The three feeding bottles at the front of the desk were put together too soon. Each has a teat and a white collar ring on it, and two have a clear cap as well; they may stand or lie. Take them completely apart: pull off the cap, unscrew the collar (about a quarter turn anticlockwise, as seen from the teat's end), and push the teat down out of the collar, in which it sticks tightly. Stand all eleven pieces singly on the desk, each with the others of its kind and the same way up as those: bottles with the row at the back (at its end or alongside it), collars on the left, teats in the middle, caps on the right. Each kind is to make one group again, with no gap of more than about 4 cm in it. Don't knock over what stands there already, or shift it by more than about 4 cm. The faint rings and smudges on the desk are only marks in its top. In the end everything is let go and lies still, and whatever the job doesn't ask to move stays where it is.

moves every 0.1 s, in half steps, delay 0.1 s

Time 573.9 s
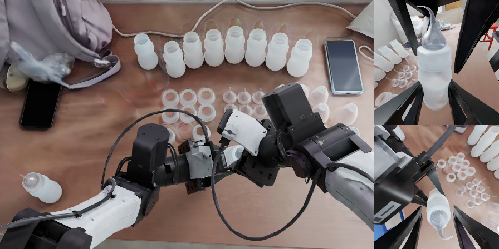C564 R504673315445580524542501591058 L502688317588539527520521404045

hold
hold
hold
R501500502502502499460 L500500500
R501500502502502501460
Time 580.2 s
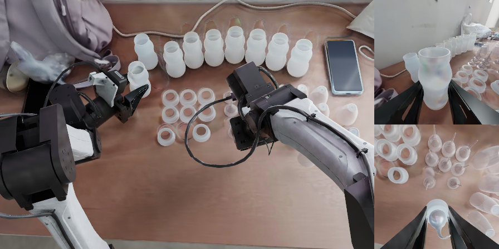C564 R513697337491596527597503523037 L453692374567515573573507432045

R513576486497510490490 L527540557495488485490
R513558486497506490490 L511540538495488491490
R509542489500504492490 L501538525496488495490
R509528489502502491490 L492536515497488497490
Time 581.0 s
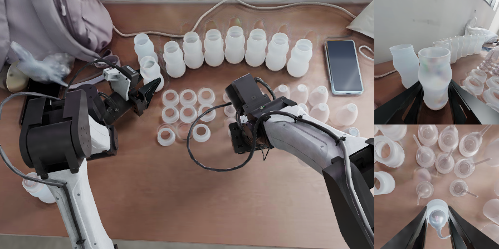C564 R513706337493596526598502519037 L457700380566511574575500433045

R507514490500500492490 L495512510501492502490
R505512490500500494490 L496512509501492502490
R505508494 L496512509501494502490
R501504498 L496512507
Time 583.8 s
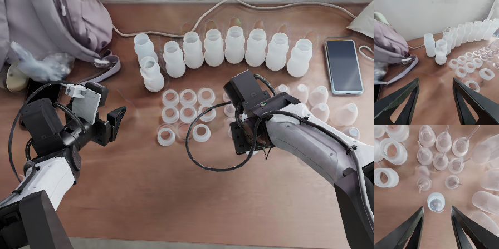C564 R514699335496596527598499519051 L434686346523549584596503472063

L434512411495392489500
L432508411500390492500
L425510409500386492500
L419514403502384491500
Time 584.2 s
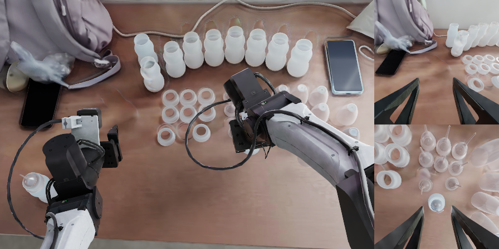C564 R514699335496596526598499519051 L430689333483553583598501519063

L416512400505382494500
L415506396508380498500
L415502394511378501500
L418490399518380503500
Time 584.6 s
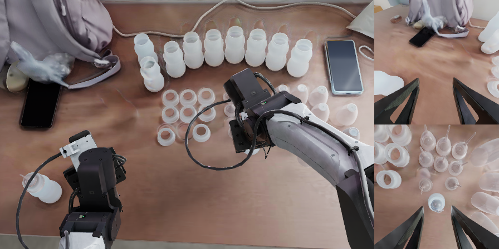C564 R514699335496596526598499519051 L423695318449560561580508560063

L425470414529384506500
L442462436538402508500
L455464455543418506500
L473468481541446505500
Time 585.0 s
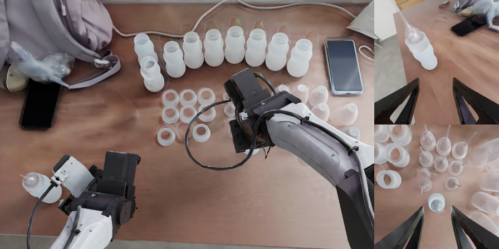C564 R514699335496596526598499519051 L414696304423558526542515590063

L485472498537468504500
L491476505528484502500
L493482504518490503500
L495484504513494502500
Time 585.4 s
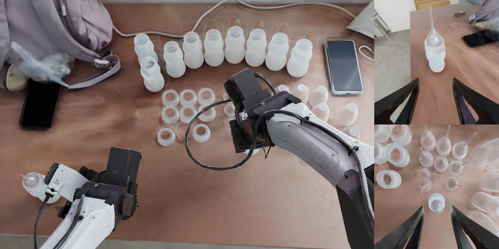C564 R514699335496596526598499519051 L412694303419554523531505595063

L497484503511496501500
L497486503509496502500
L497490503506498500500
L498496501
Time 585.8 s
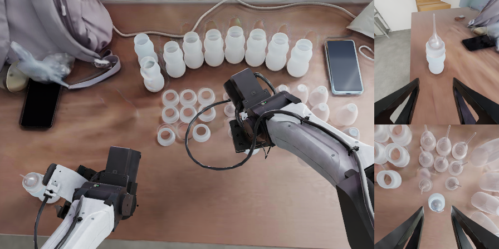C564 R514699335496596526598499519051 L412693304418553524529501596063

hold
hold
hold
hold
R500502500500500500460
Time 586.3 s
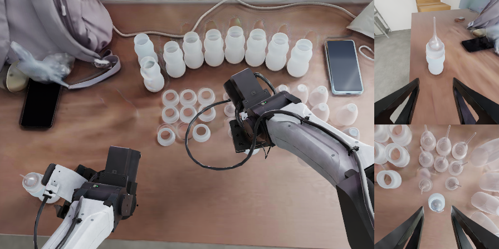C564 R514699335496596526598499519051 L412692304418553524529500596063

R500502500500500500460
R501502498500500500470
R501502498500500500487
hold
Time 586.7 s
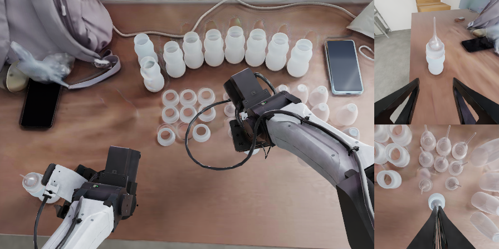C564 R514699335496596527598499519004 L412692304418552524529500596063

R501504498
R505522488495500497500
R508538479490500495497
R511548474486500496497
R514556471484500494497
R515564466481500493497
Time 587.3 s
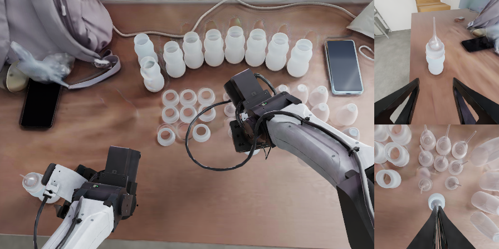C564 R514699335496596527598499519004 L412692304418552524529501596063

R514570463479500492497
R515574458479500492497
R518580455476500490497
R519584453474500489497
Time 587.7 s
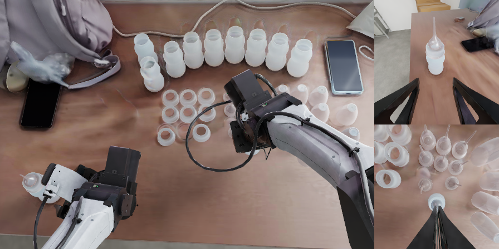C564 R514699335495596527598499519004 L412692304418552524529501596063

R521590450472500489497
R522594448471500488497
R523600445469500488497
R523598445469500488497
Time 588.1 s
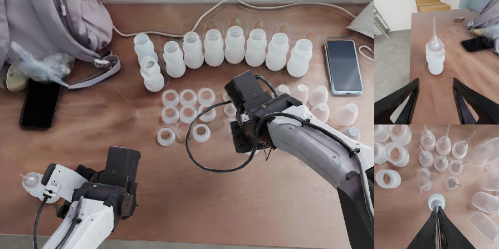C564 R515700335495596527598499519004 L412692304418552524529501596063

R523598445469500488497
R510552476486500494497
R500500500500500500497
hold
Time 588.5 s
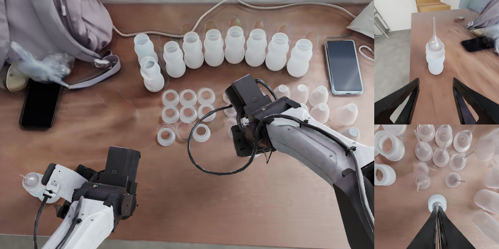C564 R515702333496597525598499519004 L412692304419553524529501596063

hold
hold
R500500500500500500540 L482508503504500513514
R500500500500500500540 L465516508508500527514
R500500500500500500536 L451520496498496536507
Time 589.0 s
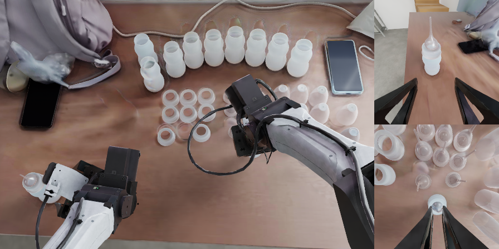C564 R515702333496597525598499519046 L410694309417546531529488595076

R500500500500500500514 L447520482485494540500
R500510500500500500506 L455516480480494537500
R500522500 L460518478477494534500
R500532500 L463520480476490532500
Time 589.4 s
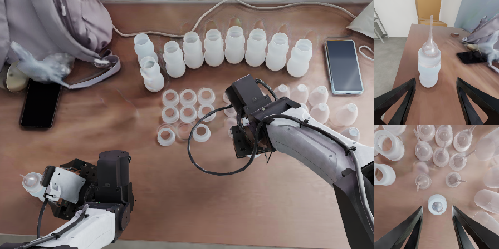C564 R515702334496597526598499519055 L404696311411532531528487595077

R503542495 L463522480475486528500
R504540493 L462524478474482526500
R505536490493500498500 L465524479478480523500
R504532491493500496500 L469524478476474524500
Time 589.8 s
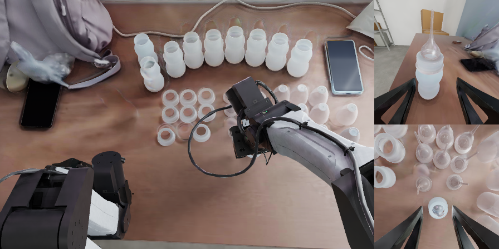C564 R515704334495596527598500519055 L397699311405520523522492597077

R504530491493500496500 L472520481480468525500
R504530493495500497500 L480508489487474520500
R504530493495500497500 L488502487489482514500
R504524493495500497500 L494498485490488507500
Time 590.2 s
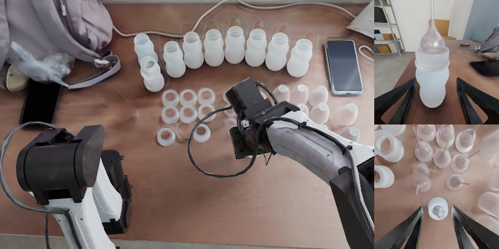C564 R515706334495596526598499519055 L395701310402513513513497599077

R503514495 L495500489493492504500
R502504499 L494498495499494502500
L495498497
L497500497
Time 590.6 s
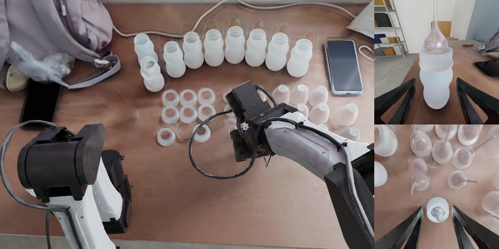C564 R515707333496597525598499519055 L394700309401512510510500599077

hold
hold
hold
hold
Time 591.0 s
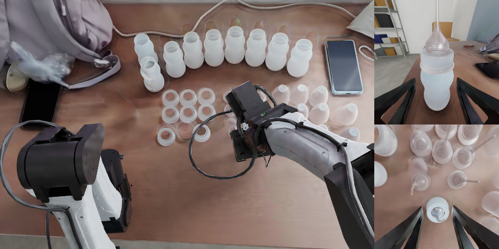C564 R515707333496597525598499519055 L394700309401511509509499600077

R500500500500500500460 L500504500498500501460
R500500500500500500460 L498502501498500501460
R499500498500500500464 L498500501498500501460
R498500501500500500464 L501500502498500499460
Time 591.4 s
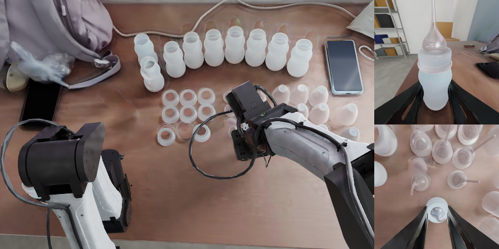C564 R515708333496597525598499519037 L394701309401511509509500600045

R497492505500500500464 L500474506498502499460
R495482512 L500444513501506496460
R493466512 L495444547491528484490
R492448515 L490458580483548472490
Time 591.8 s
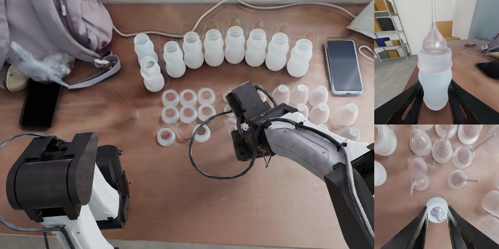C564 R516707332497597523598498519037 L393694311402515512513506599045

R491424517 L497488603468570468490
R491404517507500504490 L508500621465588466490
R470390517512492507490 L528506623462600471490
R447380520515484508490 L542504621464608475490
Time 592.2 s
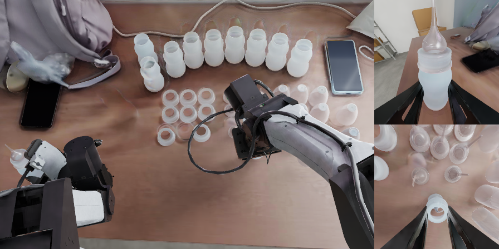C564 R516700331499598519598497520037 L391694321413535534542518589045

R403414516515464508490 L560496612470614484490
R363452509513448509490 L570488603478616488490
R346484500508438506490 L584480586486620494490
R344508496503434503490 L593472577493622496490
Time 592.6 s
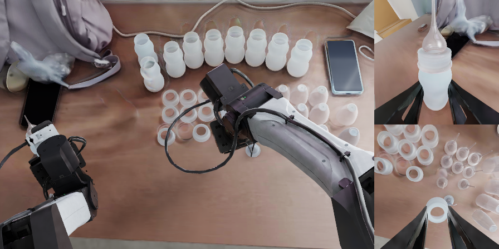C564 R495693331491597522590498544037 L398697332447554565584524548045

R351512498503434503490 L605462559503624497490
R356510501506434505490 L612452548512624499490
R397526503506454505490 L619440528525624499490
R435544505506472505490 L622428512535622498490
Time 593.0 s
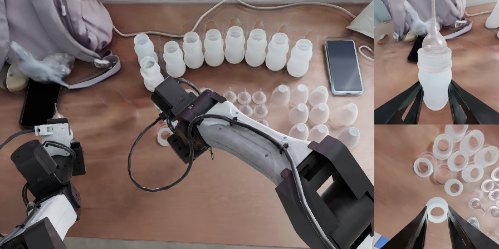C564 R477699330485597518574499567037 L409696335485558580598520504045

R468542505503486503490 L614422498543608496490
R486534502501492502490 L604416492547596497490
R494528493499494498490 L576428496539568499490
R495526491 L549440502532544501490
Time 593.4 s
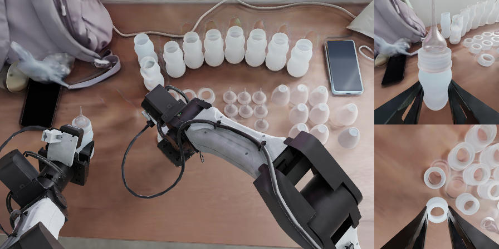C564 R473705332483597520572498570037 L421691333524546585592516465045

R496518493 L529452506523528501490
R496510493 L518462505517518501490
R496506493 L514468506513512500490
R494504493 L510472505511510501490
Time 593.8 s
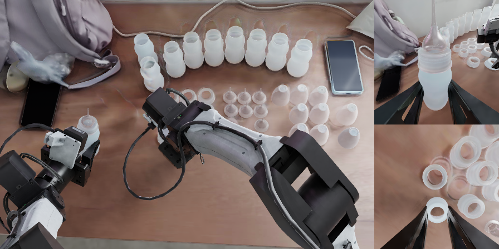C564 R474707332483597519572498570037 L424687334531541586589519458045

R494504493 L507476504508508500490
R496502495 L505484503506506500490
L502494501
hold
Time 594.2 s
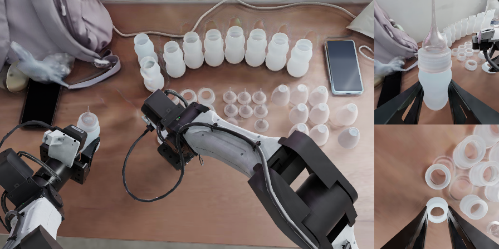C564 R473707331483597519570498571037 L425685334534538586587521456045

hold
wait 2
R500500500498500501521
R500500500499500502521 L498500501498498501490
R503466497499500502517 L526502495498506501490
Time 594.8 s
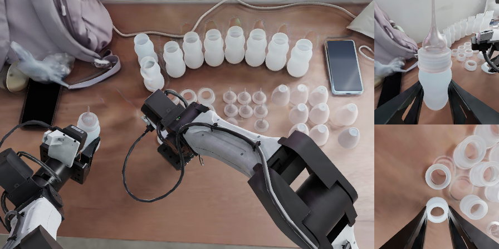C564 R473708331483597519570498571056 L425685334534537586587521456045

R507434496 L551504489498516501490
R537398483505492511500 L596508478496530501490
R552358485518484526500 L633518469494542500490
R579336472525478534500 L655524459494550500490
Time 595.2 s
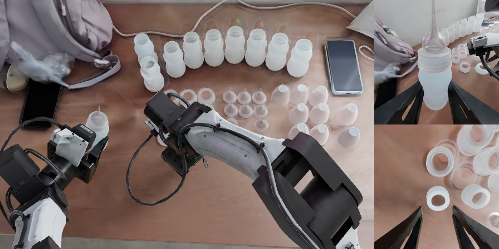C564 R480697325481597517566500575056 L440683333548537579578523442045

R598346471525476534500 L659530453493550498490
R607368460522472531500 L659532451491550498490
R605380453519468530500 L654532450489548499490
R603384447519466528500 L649530452488544501490
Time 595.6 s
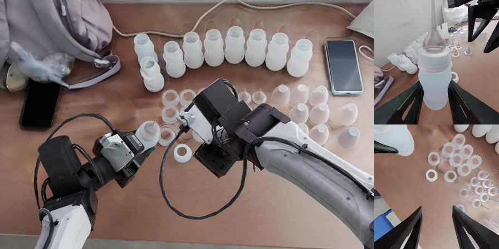C564 R499677319464590524558501581056 L468683327572536560554526420045

R601384445519464528500 L647534453486542502490
R582400451518468526500 L641538454482540503490
R563416459517470524500 L635542456480538504490
R529448471511476517500 L610530470487530504490
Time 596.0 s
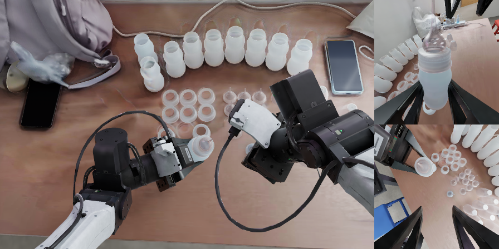C564 R513663312454585525549502587056 L490686319585538537530524408045

R508468483510482514500 L589516482491522505490
R497478490507490510500 L548514492493510504490
R500480494504496507500 L521510500495500504490
R503482495504498505500 L507510502495496504490
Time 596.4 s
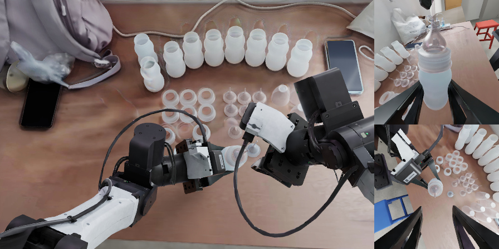C564 R514661311449583523542501591056 L501687317588539527520523405045

R505482494504500505500 L504510501494496502490
R503482497504500505500 L504508501
R501486498 L504510499494498502490
R500494500 L504510499
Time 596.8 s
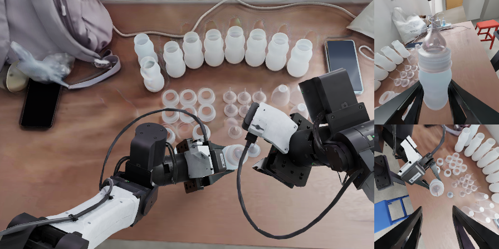C564 R514660310447581524542501591056 L501688317587540528520522405045

L502506499
hold
hold
hold
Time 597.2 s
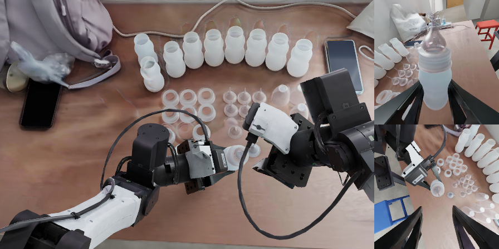C564 R514660310447581523542501591056 L501689317587541528521520404045

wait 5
R486516508
R472536517501500502500
R459558523
R455588511489500499500
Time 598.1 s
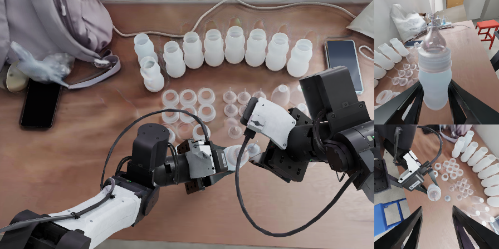C564 R510661315444578528541497591056 L501689317587541528521520404045

R460592506486502496500
R467582501488504495500
R480560495490504495500
R493546490490504495500
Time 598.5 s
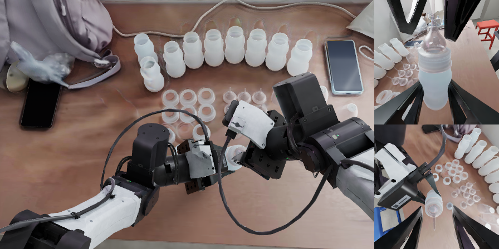C564 R505669317443578526541499591056 L501689317587541528521520404045

R497536490492502494500
R497534490492502494500
R497532490492502494500
R497532490494500493500
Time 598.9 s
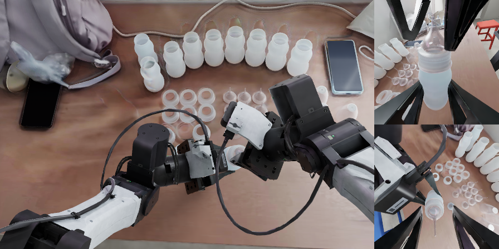C564 R504670317444579526542500591056 L501689317587541528521520404045

R500526492494500495500
R501516496
R499506498
hold
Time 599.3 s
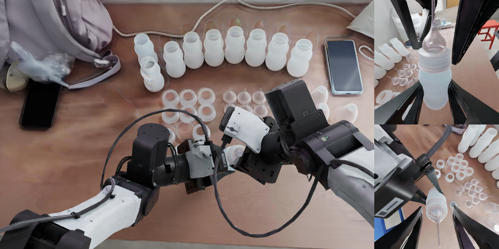C564 R504673316446580524542501591056 L501689317587541528521520404045

hold
hold
hold
R500502500500500500460
R499502498500500500460 L500498500
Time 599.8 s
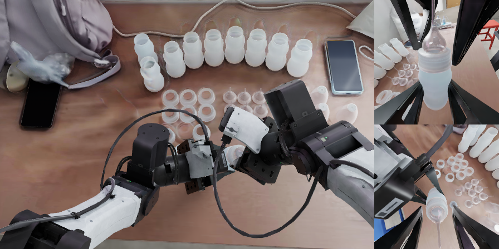C564 R504673316446580524542501591037 L501689317587541528521520404045

R499502498500500500464
R500500500500500500464
R501500498506486498464 L502498499498510501490
R501502498512472497490 L501498498494516502490
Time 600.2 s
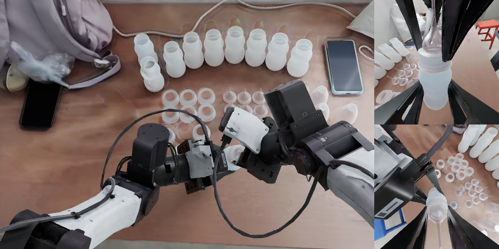C564 R505673316446580524542501591037 L501689317587542526519520404045

R499500498521448494490 L501498498490528503490
R499496496530426489490 L502496493488538501490
R498490499540410488490 L503490495489544499490
R497480505547402488490 L502482501494546495490
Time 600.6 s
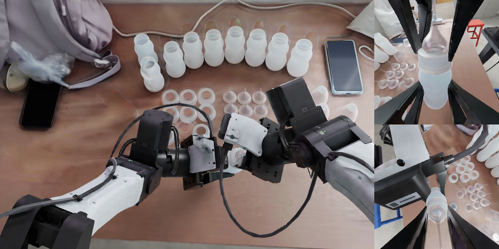C564 R505675314444582513513493599037 L501691315587549502499506400045

R497478505549402490490 L501480504498544494490
R498480507548404492490 L500482506502542493490
R498480509543416496490 L500484508504536493490
R499480511537428498490 L501484510505530490490
